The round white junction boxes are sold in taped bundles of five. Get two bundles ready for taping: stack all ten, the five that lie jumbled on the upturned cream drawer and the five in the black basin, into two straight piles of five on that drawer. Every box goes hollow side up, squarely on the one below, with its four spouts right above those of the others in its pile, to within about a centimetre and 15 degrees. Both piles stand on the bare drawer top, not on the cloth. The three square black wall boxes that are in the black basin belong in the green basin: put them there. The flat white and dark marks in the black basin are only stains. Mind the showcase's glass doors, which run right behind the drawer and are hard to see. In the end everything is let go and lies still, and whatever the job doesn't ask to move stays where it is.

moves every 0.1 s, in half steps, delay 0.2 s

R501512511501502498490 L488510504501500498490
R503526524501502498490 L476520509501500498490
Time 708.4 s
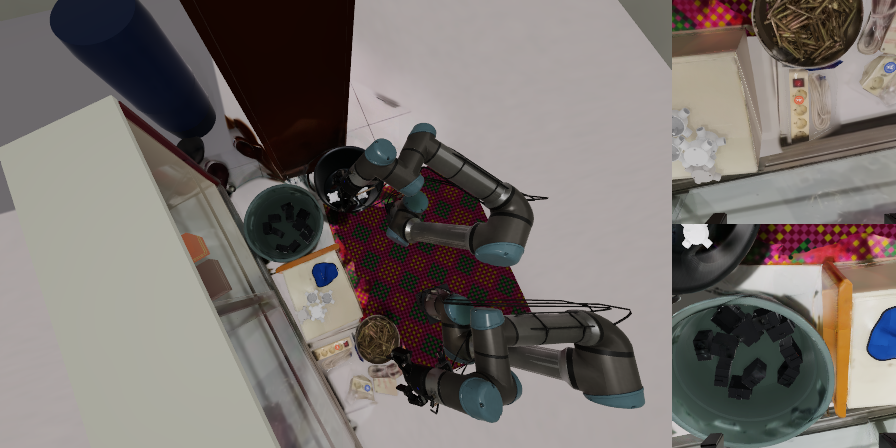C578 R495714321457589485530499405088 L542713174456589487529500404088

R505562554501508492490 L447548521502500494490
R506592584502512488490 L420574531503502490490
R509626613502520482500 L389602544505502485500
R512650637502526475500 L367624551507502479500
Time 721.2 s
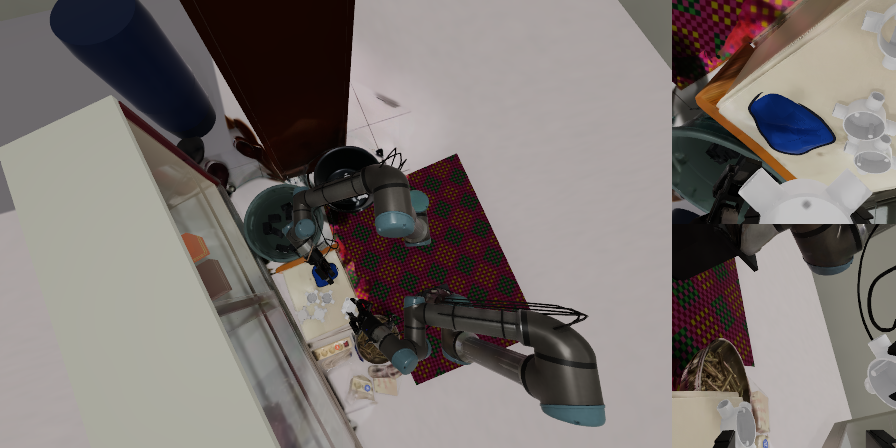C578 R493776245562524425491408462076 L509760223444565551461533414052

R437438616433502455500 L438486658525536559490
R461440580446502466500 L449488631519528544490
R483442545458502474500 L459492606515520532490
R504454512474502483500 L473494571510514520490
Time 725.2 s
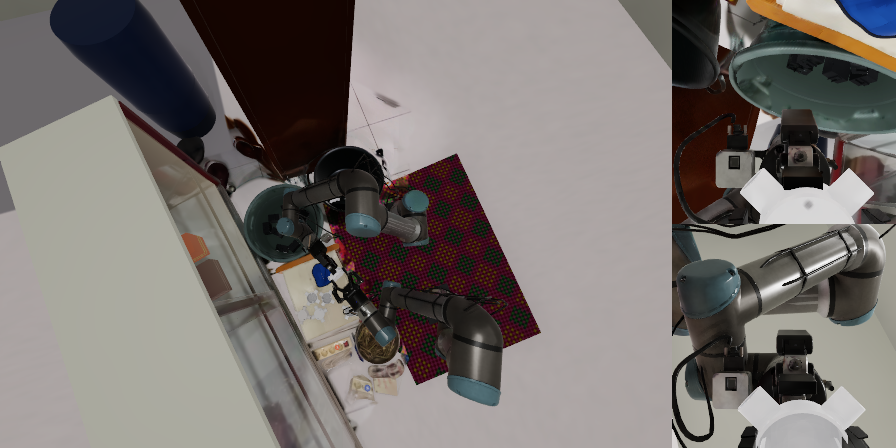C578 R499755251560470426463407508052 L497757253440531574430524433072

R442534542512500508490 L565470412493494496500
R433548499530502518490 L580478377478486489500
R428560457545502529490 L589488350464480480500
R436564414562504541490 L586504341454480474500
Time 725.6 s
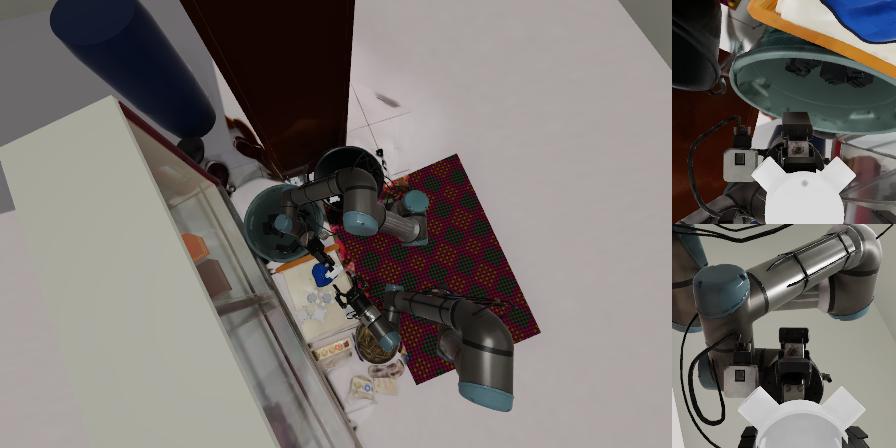C578 R495757254561472426464407506052 L501755247440532573430524432076

R444560381576504552490 L580518339445480467500
R461552369581504556490 L577526342443486462500
R476544368583506556490 L573530347440492459500
R494538372582506558490 L574532343438500452500
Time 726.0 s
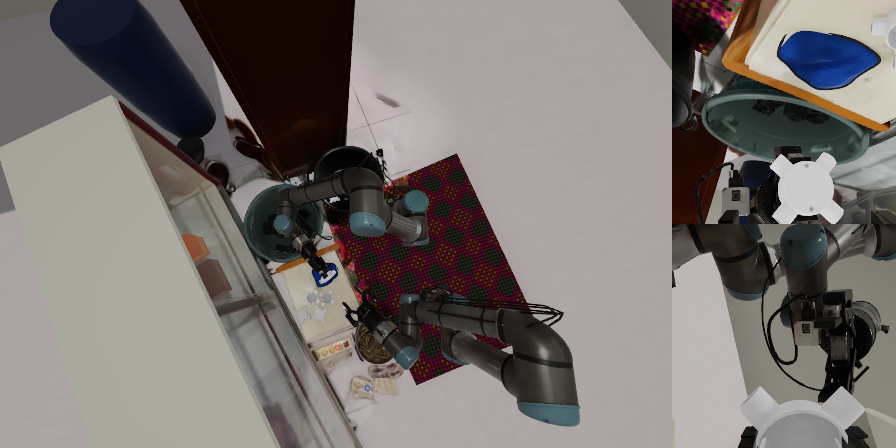C578 R488766246563501422480404483052 L510754229438550561438518423076

R509536375584506559490 L576532340437504448500
R533540378588506565490 L583532329440510440500
R552546380595508569490 L589532319441514436500
R575558386602508575490 L586528326452514440500
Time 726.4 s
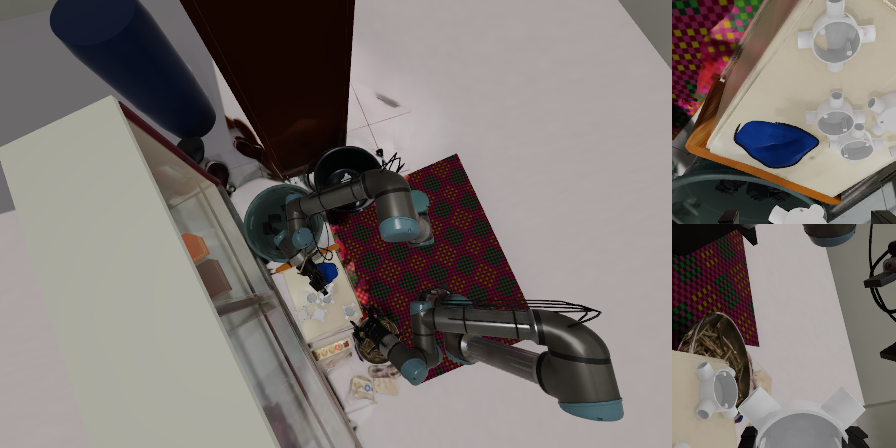C578 R487772231558542430502414450052 L518758210449574544442508419076

R590566393605510578490 L580524339463512446500
R606582402606510581490 L565518372476508458500
R616596410606510581490 L549514400485504470500
R603608429590508572490 L532508435492500480500
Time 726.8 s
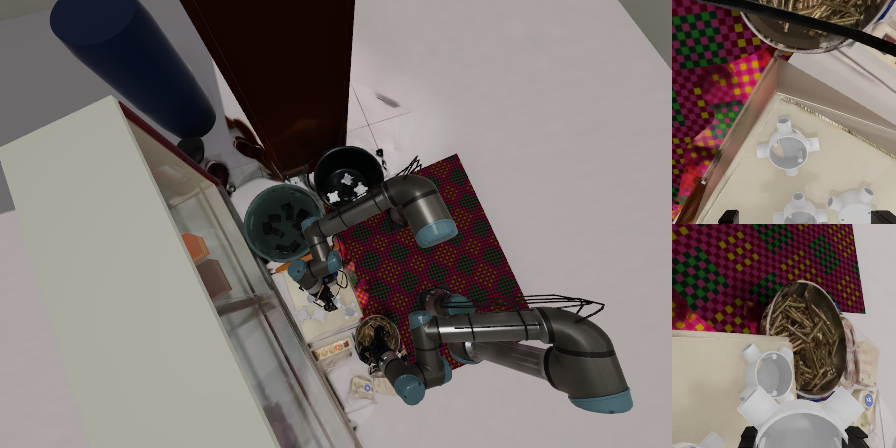C578 R496779217539581457523446419052 L528762189471592528440505420076

R589618445577506561490 L519504460495500490500
R560608465551504542490 L509502478497500495500
R536594480531504527490 L504500489
R518564489518502516490 L502500494
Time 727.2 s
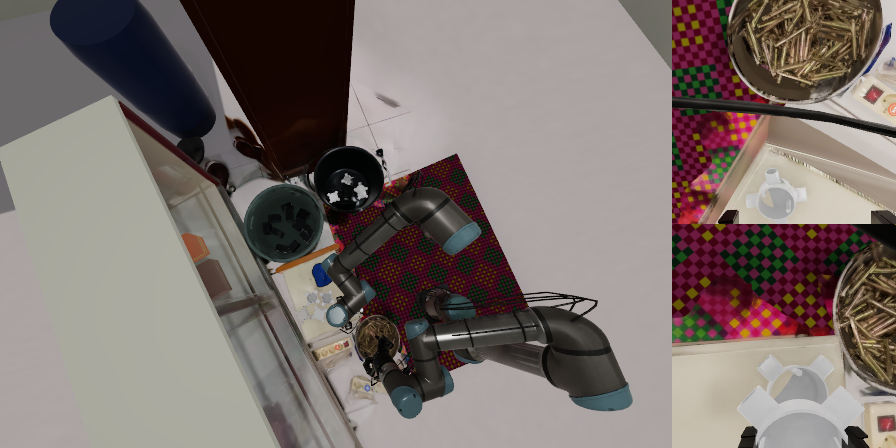C578 R509792208511599493530490405052 L533763180481595524440507421076

R509542497508502507490
R504524499
R502514501
R499508502
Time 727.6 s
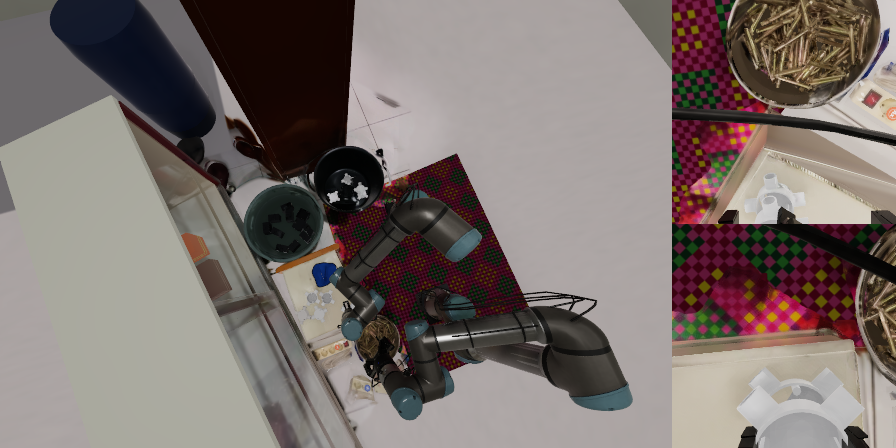C578 R513800206502600503530502405052 L533763179481595523440507421076

R499506502
R499504502
hold
hold
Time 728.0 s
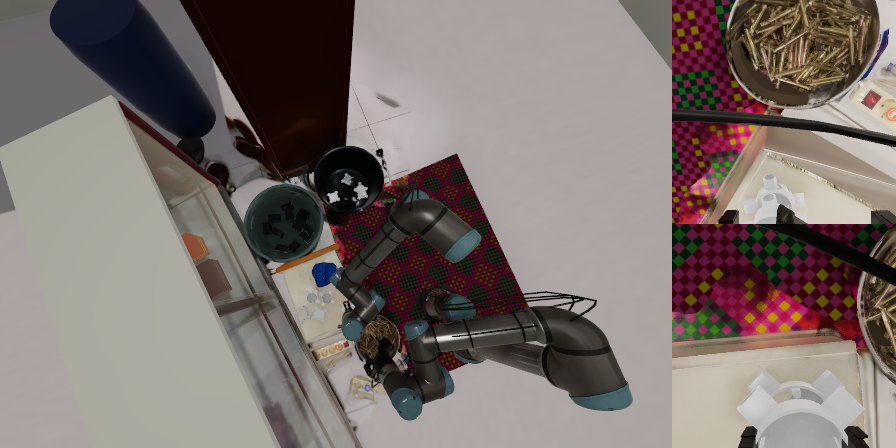C578 R513802206502600504530503405052 L533763179481596523440507421076

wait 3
R502510501502500501490
R505522504504502499490
R507526504
R508526502
R506522502504500501525
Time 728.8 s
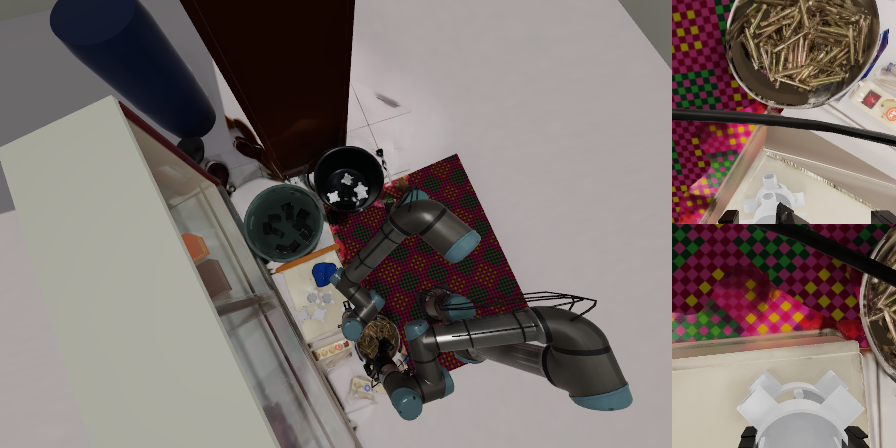C578 R513803206502600505529504404052 L533763179481596523440507421076

R504516499502500501525
R503510499502500501525
R503506499500500500525
R501486498500500500524
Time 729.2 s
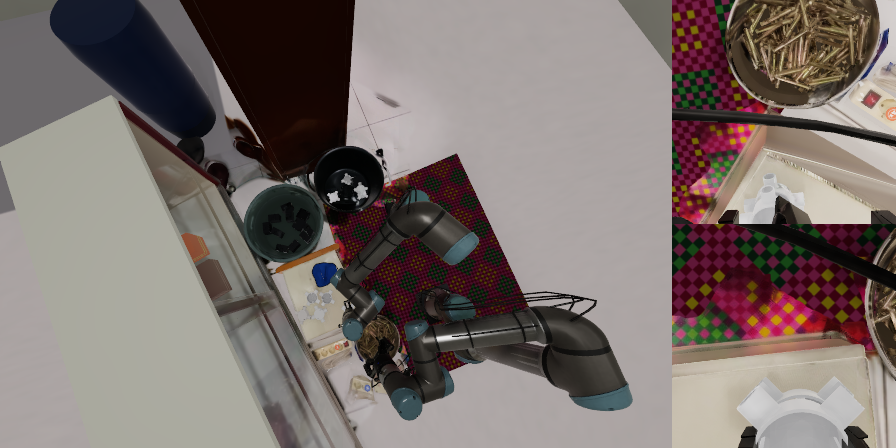C578 R514806207502600506529505404052 L533763179481596523440507421076

R501468496500500500506
R500438500
R497410501
R498402539499502502511
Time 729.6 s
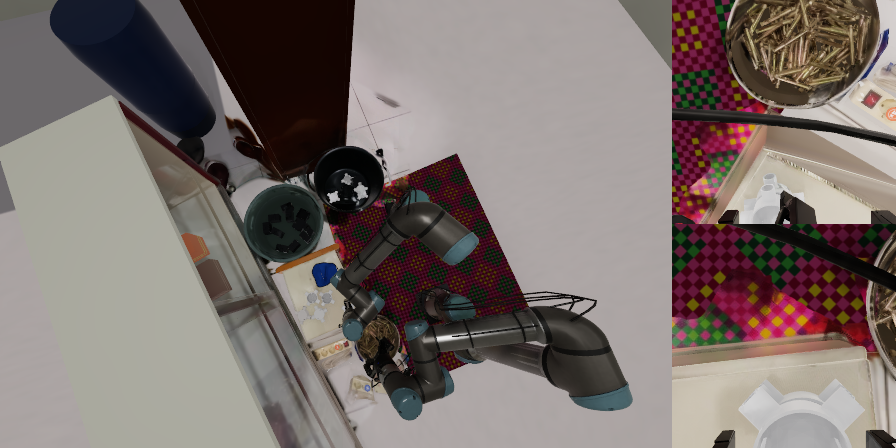C578 R514805207502600507528506404076 L533763179481596523440507421076

R496402577499504502511
R493414630497508501512 L487506508499496497492
R494430673497510501512 L473512518499492497492
R495448702497512501500 L435528544496478492492
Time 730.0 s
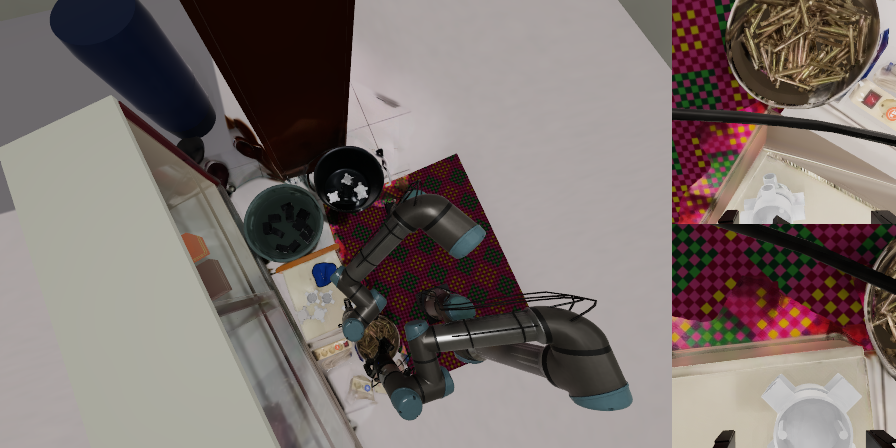C578 R513794211502600506528506404080 L533763179481595523440507421076

R496462718497514501500 L402544567496466488490
R496480726497514501500 L368558594494446481500
R496494730497516501500 L343568613492430474500
R496510730497516501500 L327576624491416470500
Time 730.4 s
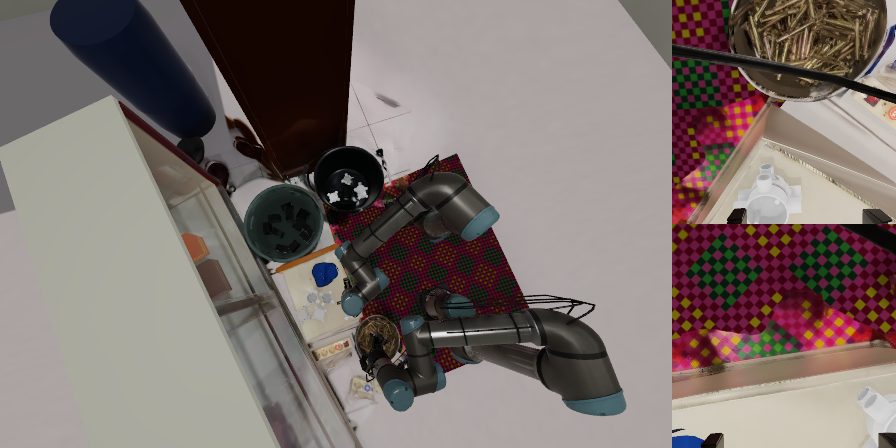C578 R512787233502600505523505403088 L527766184483596521446508416068

R498520731497518501500 L318580632490408467500
R496534730497518501500 L315582635488406467500
R497542728497520501500 L315584635487408468500
R497552726497520501500 L333578624488422473500
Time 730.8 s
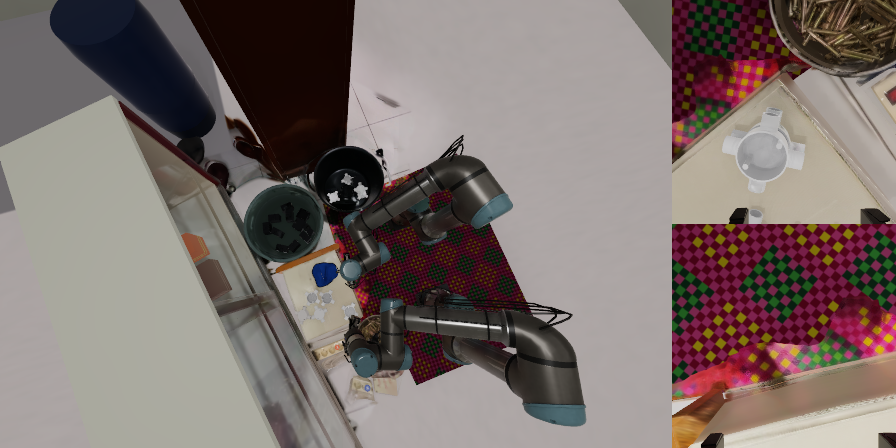C578 R511788262502600504516504401088 L507775198489599513477510403066

R498558725497520501500 L349572613490434478500
R498562725497520501500 L382558590493452483500
R498564725497520501500 L408544569496466488500
R498564725497520501500 L441530544496480492500
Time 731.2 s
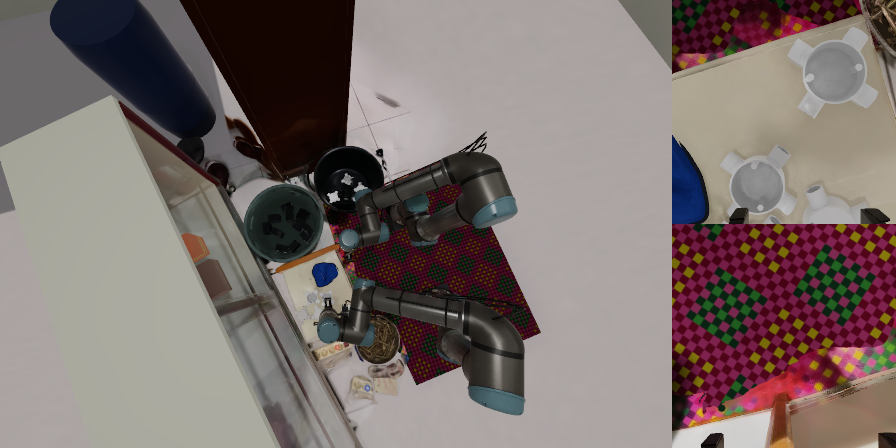C578 R510794289502600503507503400088 L486784213498600506512506401066

R498564725497518503500 L464518526497488495500
R498560725497518503500 L481510513499494497500
R497558726497518503500 L490506505
R497552726499518502500 L495502503
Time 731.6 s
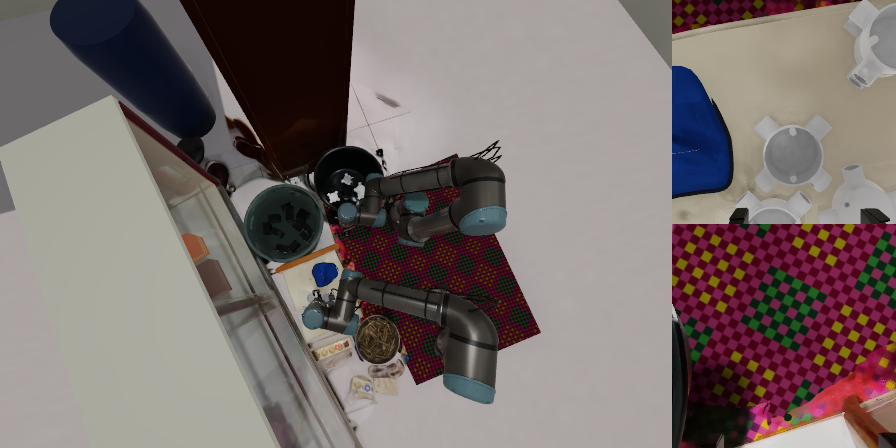C578 R509802317502600502499502400088 L478788219501600505523504403066

R499548729499516502500
R497544726499514502500
R498540725497514501500
R499532704497512501500
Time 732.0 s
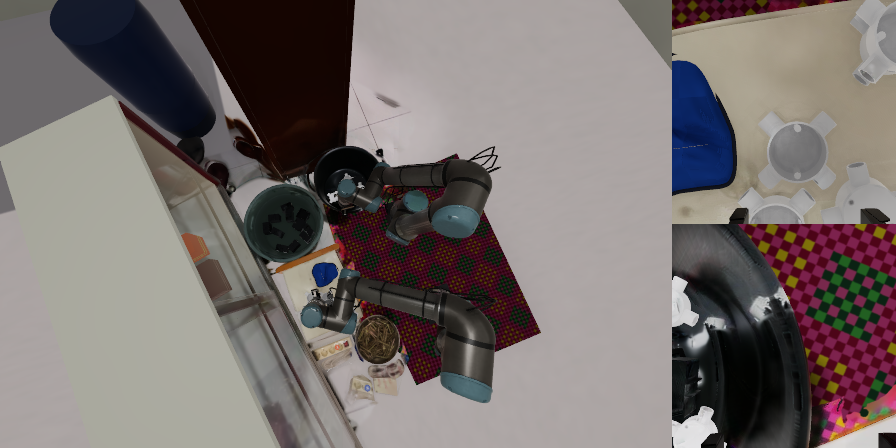C578 R509808344501600501491501400088 L477788220502600504524504403066

R497526684499510502500
R496520646500506500500
R497514613
R497508575
